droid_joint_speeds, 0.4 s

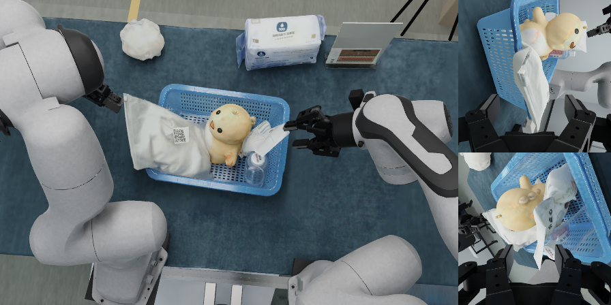R joints 43 -38 -48 -166 36 131 -45, 312 -95 240, -5 80 -60, -42 -56 -71, 45. L joints 18 28 23 -122 -38 77 34, 333 351 155, -25 -91 -32, -8 -32 95, 70. Camera -67 -15 1288, 28 5 -96, 20 -98 0

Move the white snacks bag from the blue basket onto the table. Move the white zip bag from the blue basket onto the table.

[0.28, 0.09, -0.10, -0.02, 0.24, 0.20, -0.17, 0.47, -0.07, -0.05, -0.03, -0.17, -0.06, 0.14, 0.01, 0.18]
